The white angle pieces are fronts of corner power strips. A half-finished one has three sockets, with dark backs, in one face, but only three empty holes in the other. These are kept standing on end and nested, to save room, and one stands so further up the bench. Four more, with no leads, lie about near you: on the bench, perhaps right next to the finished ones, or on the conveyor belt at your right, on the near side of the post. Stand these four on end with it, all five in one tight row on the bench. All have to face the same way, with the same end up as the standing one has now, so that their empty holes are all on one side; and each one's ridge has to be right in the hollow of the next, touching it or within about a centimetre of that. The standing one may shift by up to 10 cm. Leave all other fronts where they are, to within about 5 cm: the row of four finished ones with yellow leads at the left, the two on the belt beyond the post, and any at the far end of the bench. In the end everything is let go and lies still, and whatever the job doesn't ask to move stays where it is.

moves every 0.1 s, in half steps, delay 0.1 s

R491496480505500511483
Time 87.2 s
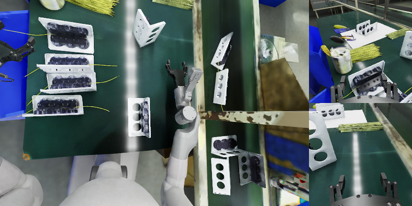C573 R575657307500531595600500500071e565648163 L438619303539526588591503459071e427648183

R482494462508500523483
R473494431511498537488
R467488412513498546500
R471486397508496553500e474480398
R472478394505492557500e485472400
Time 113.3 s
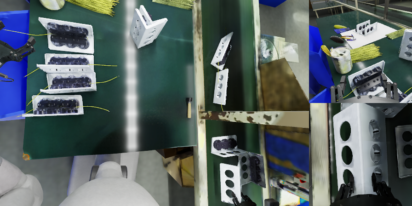C573 R649647147508590542599489504033e566584094 L438619303539526588591503459071e427648183

hold
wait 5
R489496524507492495490
R475490548513482490490
R456486580523472482490
R445482600530464478490
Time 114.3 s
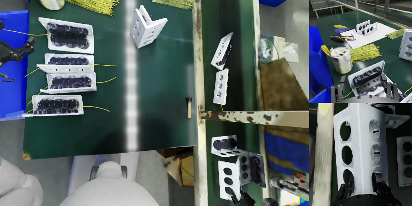C573 R645645154509587549598483512033e563587094 L438619303539526588591503459071e427648183

R430484611532460478490
R424484613530458478490
R415488611528458479490e469522504
R412492609528458479490e477514503
R404504602525456483490
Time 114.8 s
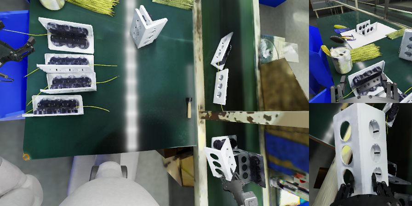C573 R627641181503570572582458538033e555597096 L438619303539526588591503459071e427648183

R404512600526456485490
R401516599526456485490
R400516597526458485490e517522508
R398514598524458485490e526520511
R391518592520456487490
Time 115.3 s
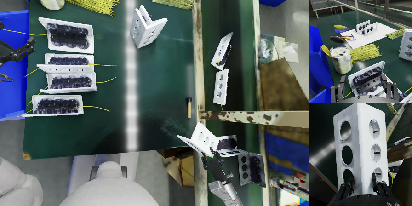C573 R603645206483554582556437554033e554606099 L438619303539526588591503459071e427648183

R404510606523460483490
R414504615524462481490
R427496625523464477490
R438492631521468473490
R446484634521472472490
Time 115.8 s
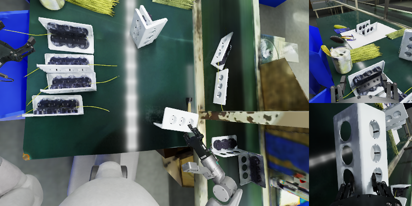C573 R582649233465547581523420556033e564622111 L438619303539526588591503459071e427648183

R450482632520476470490
R448474633518478466490
R445466630517480464490e569540610
R441456625518482460490e567528615
R438454620516484456490
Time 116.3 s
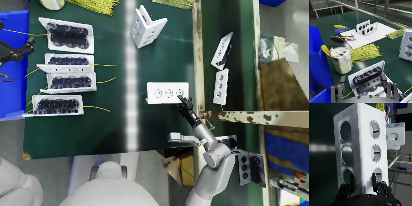C573 R571645265465548581486412546033e579636136 L438619303539526588591503459071e427648183

R432446616517484454490
R428442611518486451490
R423444600517488447490
R419446591516490445490
R417452577516492445490
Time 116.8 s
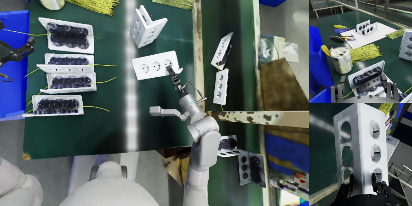C573 R555634292480551584443424532033e588639168 L438619303539526588591503459071e427648183

R415460567516492445490e489480618
R415476556513494444490e481478604
R422486551511496443490
R420502541509498444490
R425514534509502444490
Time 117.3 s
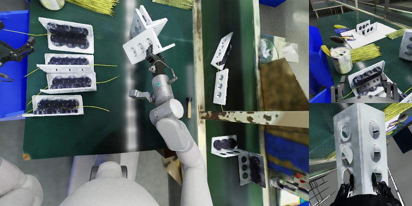C573 R537628307503546589412460524033e582635194 L438619303539526588591503459071e427648183

R434528528505504450490
R445532528504504453490
R463526527502504464490e440506521
R476522521502504473490e445512508
R487520510500502489490
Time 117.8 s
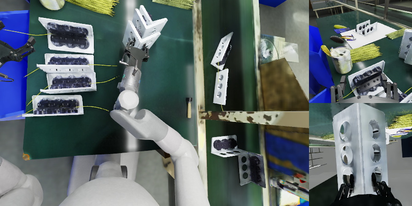C573 R525633315524535590404496527033e570634206 L438619303539526588591503459071e427648183

R494512502
hold
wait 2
R506512519
R513520540
R518516542
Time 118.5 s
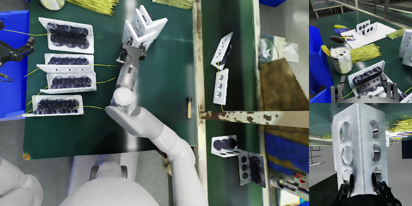C573 R524637318525535590404499527033e566634207 L438619303539526588591503459071e427648183

R515510535e490498507
R508506525e487502501
R504506514
R505504511
R503502512
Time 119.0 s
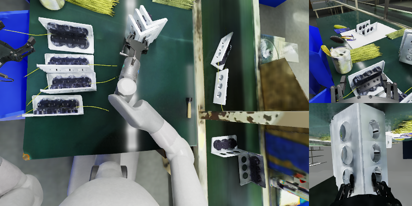C573 R527640325525535590404499527033e565634208 L438619303539526588591503459071e427648183

R503502507501500502507
R502504504
R501504502
hold
hold
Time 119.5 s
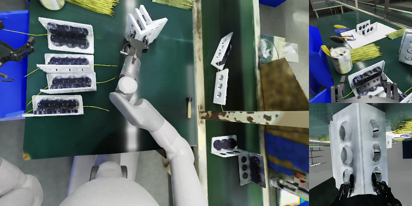C573 R527640326525535590404498527033e565633209 L438619303539526588591503459071e427648183

hold
R500502500499500498518
R500502500499500498518
R492492477500500500513
R487480455
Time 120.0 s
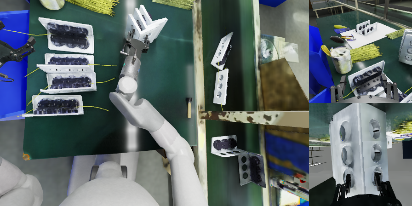C573 R527640325525535590404499527048e565634208 L438619303539526588591503459071e427648183

R481474441
R481472434
R512480432496496515500
R547488432493494529500e526536424
R597500437493496540500e548536394
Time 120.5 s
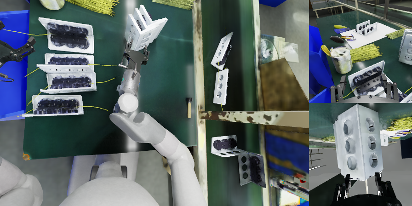C573 R527634310521538590404492525050e569637199 L438619303539526588591503459071e427648183

R617516437492496551500
R636524435495498550500
R633526434499500548500
R625534427499500544500
R620532420501500539500
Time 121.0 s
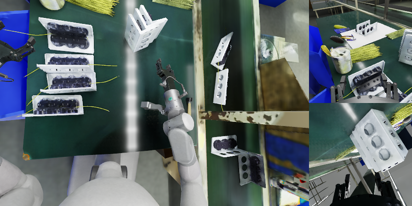C573 R554637295496545589415451521050e585640168 L438619303539526588591503459071e427648183

R611534409504500535500
R602532404505502533500
R593532391504504529500e500430352
R589526383505504526500e482426362
R582520376504504524500
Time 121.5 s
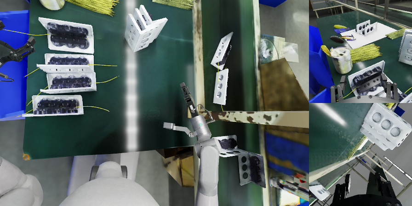C573 R579641272482534592435425515050e591627132 L438619303539526588591503459071e427648183

R580518372501506523500
R575510370502508521500
R575506370503510518500
R576500372502512519500
R576496374501512517500
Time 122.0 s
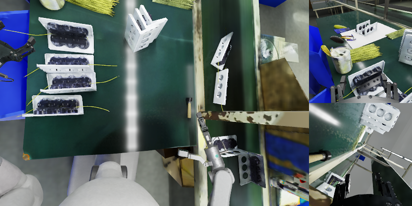C573 R596641241480524595451413512050e578611107 L438619303539526588591503459071e427648183

R577492376502512514500
R579494375501514513500
R578494377499516513500
R577496376499516513500
R577498376500516515500
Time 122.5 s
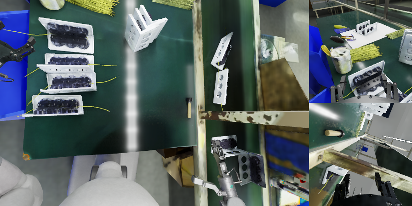C573 R615638211487518597465407513050e567599098 L438619303539526588591503459071e427648183

R576504374497518514500e479486492
R575514376496520517500e487494495
R576518378499522518500
R573542386498520520500
R574562394499520522500
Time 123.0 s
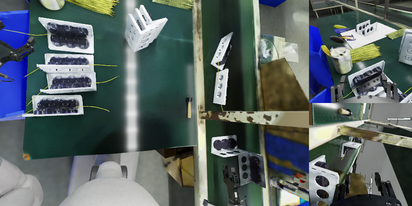C573 R633640180499517599481403517050e566595097 L438619303539526588591503459071e427648183

R563572454503512523500
R551572508509504520500
R532550545510498513500
R519532549508496509500e552520530
R508514529506498504500e533502516
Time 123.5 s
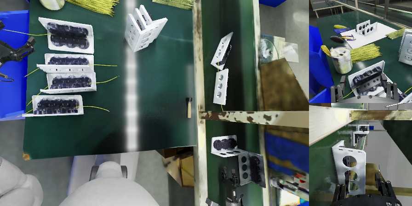C573 R646654174503514599497401514050e578602103 L438619303539526588591503459071e427648183

R501508508
hold
hold
hold
R500502526503496503500
R499504553509494505500
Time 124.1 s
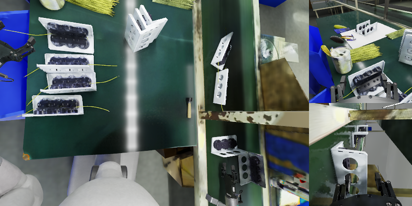C573 R647656178502511599499401511050e583603105 L438619303539526588591503459071e427648183

R499502559508494503500
R499504548505496502500e522506515
R499500538e519498509
R496504532
R497502519500498500481
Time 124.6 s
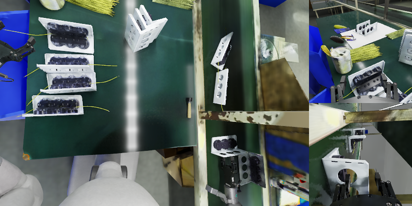C573 R647657189499507600501400507050e587605108 L438619303539526588591503459071e427648183

R498498512502498499481
R498498505500500500460
R499500503500500500466
R498500501500500500478e508488499
R498500501500500500478e508486499
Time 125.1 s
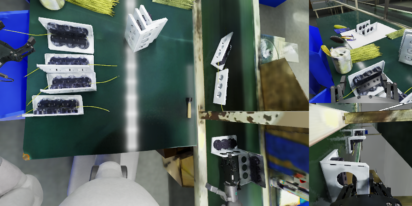C573 R647657191498506600501400506023e587605109 L438619303539526588591503459071e427648183

R498476501500500500478
R498450501
R500438500504500500490
R500444500
R500468500
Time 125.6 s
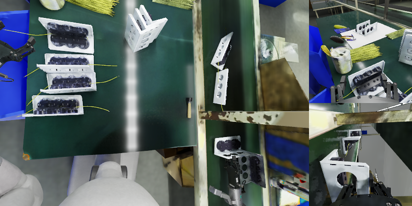C573 R646649191498506600501400506023e586600106 L438619303539526588591503459071e427648183

R500486500
R501496502
R501496502
R501494502
R501494502
hold
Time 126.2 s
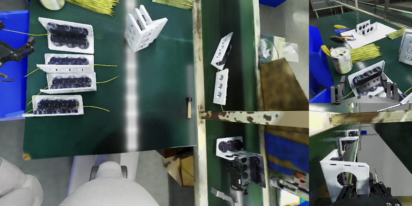C573 R646646191498505600501400505023e585598105 L438619303539526588591503459071e427648183

hold
hold
R475494502504500505490
R447490503506500508490
R410484504507498517490
R387476505509498520490
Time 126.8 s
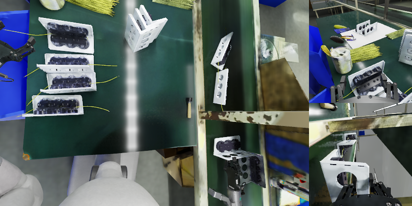C573 R641645192498503600504400503023e583598103 L438619303539526588591503459071e427648183

R373470509508496525490
R370466512509496527490
R370464516508496529490
R370462521506496530490
R374470536504492531490
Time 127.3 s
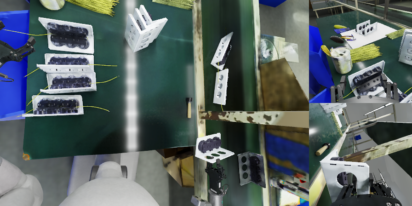C573 R611637195495493600526404495023e565590095 L438619303539526588591503459071e427648183

R378478550505490533490e454488494
R390490573507488532490e477520501
R402494592509490531490
R413496607508488529490
R421496614508486529490
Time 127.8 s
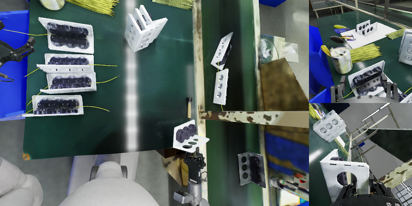C573 R581633213490487599554416494023e559592095 L438619303539526588591503459071e427648183

R427492618507484527490e544596538
R427488620507482527490e543602549
R433482622505482528490
R433480624501482528490
R433478622497480528490
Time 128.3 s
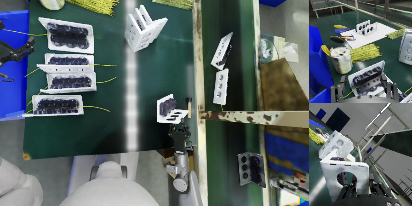C573 R564633243483481597574433500023e571613106 L438619303539526588591503459071e427648183

R435478622495478528490
R435480623490476528490
R438480624488476529490
R437484623485474530490
R438490624482472529490
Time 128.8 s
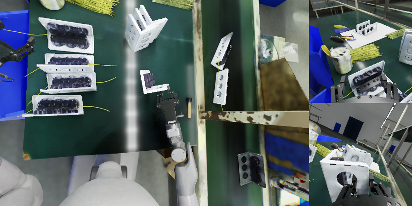C573 R548631274469486594588458523023e579634132 L438619303539526588591503459071e427648183

R441498625478470529490
R446504628476470530490
R457508618478474525490
R467510610480478519490
R478506581487486514490
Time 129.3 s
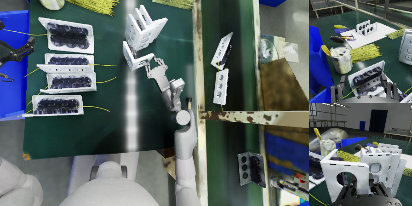C573 R535635304449497586585489551023e579644165 L438619303539526588591503459071e427648183

R487502560491490510490
R491502530495494504490
R497496512
R496496502
hold
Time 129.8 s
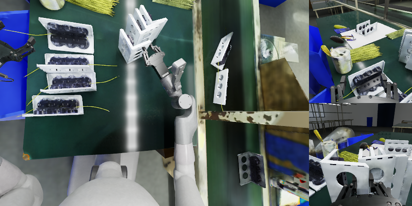C573 R533636314444499583583497556023e577643178 L438619303539526588591503459071e427648183

hold
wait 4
R506510519
R510518539
R514518544
R510512539
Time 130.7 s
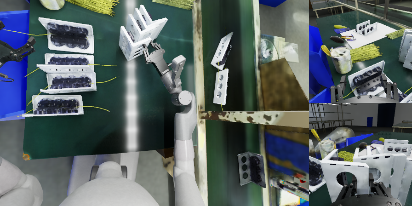C573 R534639318444499583583497556023e577643182 L438619303539526588591503459071e427648183

R507508527
R504502515
R503502512
R503502512
R501504508501500502506
